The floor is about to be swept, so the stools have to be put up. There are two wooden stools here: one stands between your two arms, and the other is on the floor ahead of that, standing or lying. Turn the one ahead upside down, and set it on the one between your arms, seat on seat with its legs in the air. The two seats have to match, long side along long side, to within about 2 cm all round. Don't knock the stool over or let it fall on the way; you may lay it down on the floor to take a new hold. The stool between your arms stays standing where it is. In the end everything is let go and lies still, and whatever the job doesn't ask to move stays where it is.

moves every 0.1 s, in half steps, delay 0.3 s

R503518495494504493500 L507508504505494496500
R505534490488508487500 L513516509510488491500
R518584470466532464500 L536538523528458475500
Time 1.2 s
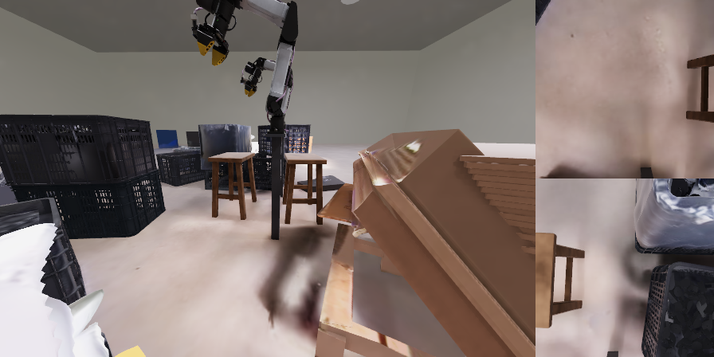C514 R459421625452588506511499599095 L439423449455589505513500599094

R531626451448554445500 L557556535545430461500
R542650437446564431500 L566568545550418452500
R548652431450566425500 L564568547550416450500
R544640432462566430495 L553566553546418451495
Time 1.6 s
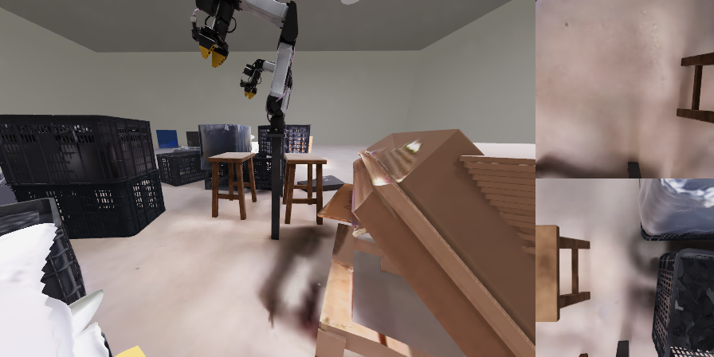C514 R460430623464593501522507597095 L441427450462592507498491600094

R538634432469568432495 L546568555543418447495
R523634439482572439500 L528576558540418444500
R508634443490574445500 L512584561537418441500
R492642452500576452500 L485600567534420440500
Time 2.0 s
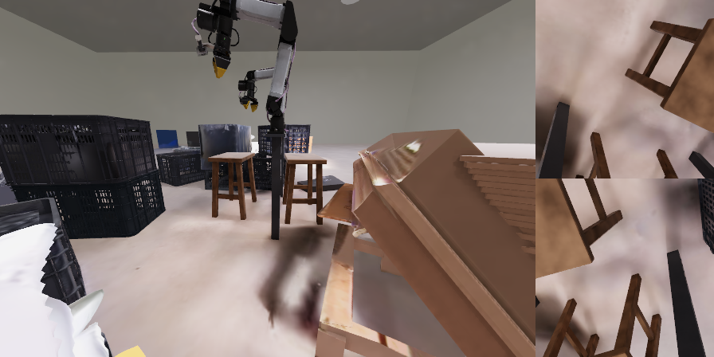C514 R466456613500599487553511584090 L448439457480597516457477587090

R479650458508576458500 L464608574531422443500
R474654468515574466500 L439618575529432452500
R471656473519570473500 L425624577527440458500
R471648480518566482495 L417628573526448467495
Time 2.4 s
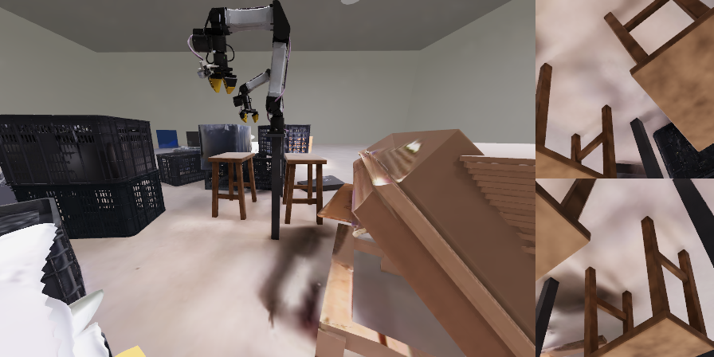C514 R466480606523596481579494561090 L446455466501596527423483561090

R470642482515562487495 L415630572525456474495
R465636481508558493500 L422632567525462480500
R459634481503556497500 L423632565526466484500
R451630477494556502500 L431636562527470486500
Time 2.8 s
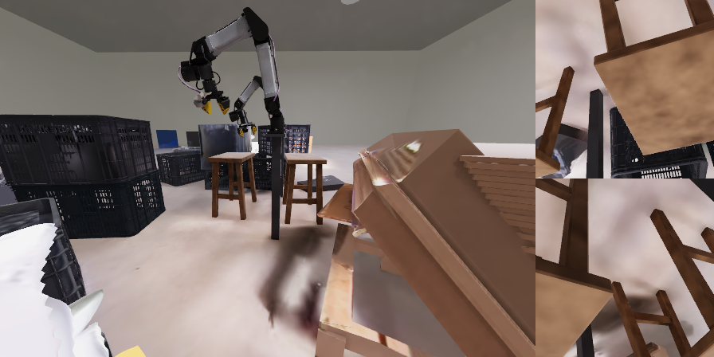C514 R461506603528594481592479533086 L433477476511592538408495538086

R443628477487556506500 L435638561528474488500
R428618476479554513500 L441636562529478491500
R417612475472552519500 L443630561528480496500
R412600472465546521495 L448618562529484500495
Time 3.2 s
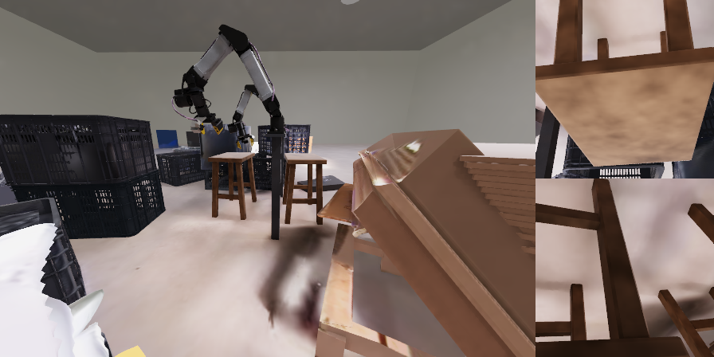C514 R454531599522594473598479506086 L422505485512586550403501523086

R412592466459540525495 L452612562530486502495
R415578453454530526500 L461604566532490503500
R417566446448524530500 L471600569532492503500
R427552436447514531500 L482590572532496503500
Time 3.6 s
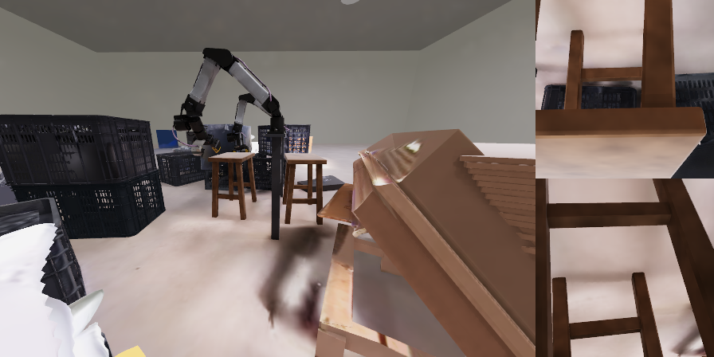C514 R442549596503590457599491487082 L416527492509580560401499516082

R434542432447508531500 L489582574532500503500
R453530435453502525500 L499564567528502502495
R466524437458496519500 L506552561525504499495
R488516452469494509494 L513534542517502495500
